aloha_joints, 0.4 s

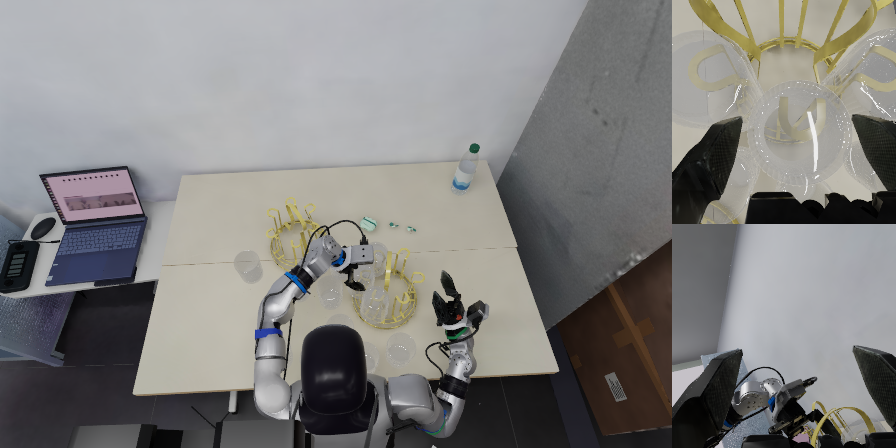R joints 3 -23 -37 -17 91 21 51, 238 -254 280, 58 33 74, 79 -45 -42, 81. L joints -102 20 -70 43 -41 36 -70, 334 -82 165, -8 -60 -80, -99 13 0, 81. Camera -129 -6 1128, 55 -1 -83, -6 -100 -3
[-1.784, 0.343, -1.230, 0.750, -0.709, 0.620, -1.218, 0.99, 0.060, -0.407, -0.651, -0.295, 1.591, 0.368, 0.888, 0.99]

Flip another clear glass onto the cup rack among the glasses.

[-1.840, 0.402, -1.227, 0.743, -0.714, 0.638, -1.295, 1.00, 0.060, -0.407, -0.651, -0.295, 1.591, 0.368, 0.888, 1.00]
